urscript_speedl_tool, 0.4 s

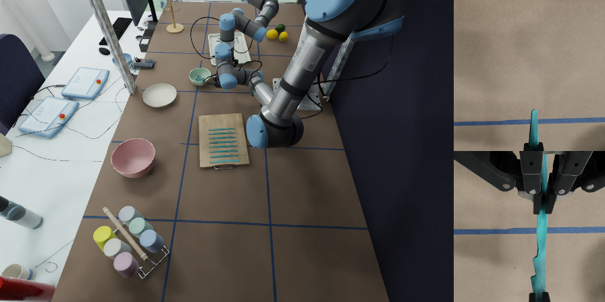R 1 901 1191, 0 100 0, -100 0 4, 10. L -9 905 1088, 3 93 37, -100 0 8, 9. Camera 994, 0 82 57, 100 0 0

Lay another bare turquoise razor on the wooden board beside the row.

speedl(in_tool([-0.027, 0.091, -0.001, 0.00, 0.00, 0.00]), a=5) # right
rq_move(255) # right
speedl(in_tool([0.108, 0.009, -0.044, 0.23, 0.00, 0.56]), a=5) # left
rq_move(255) # left
